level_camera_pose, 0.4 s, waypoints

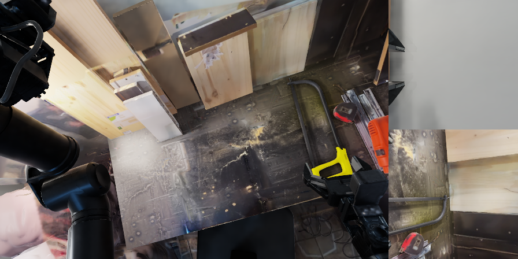R 217 644 40, -11 58 81, 99 0 14, 107. L -348 246 331, -26 24 93, 96 0 27, 40. Camera 852, -21 96 20, 98 22 0
R554661260489558581599500514107 L413562333474524593596500527040

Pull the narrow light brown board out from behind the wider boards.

L416602323475527593597500526068
